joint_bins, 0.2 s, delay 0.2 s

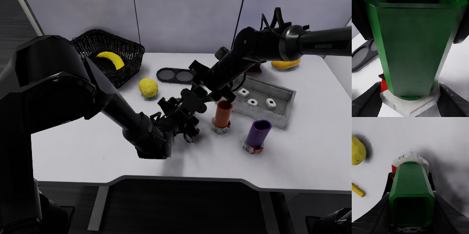R joints 35 106 -70 28 38 39, 339 -27 114, 23 43 -87, -41 -77 -49, 39. L joints -60 118 -41 -53 -54 53, 345 14 45, 88 -20 -44, -42 -75 -50, 56. Camera -93 16 536, 63 4 -77, 5 -100 -1

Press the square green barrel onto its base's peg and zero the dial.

128 128 128 128 129 128 0 128 128 128 127 130 129 195
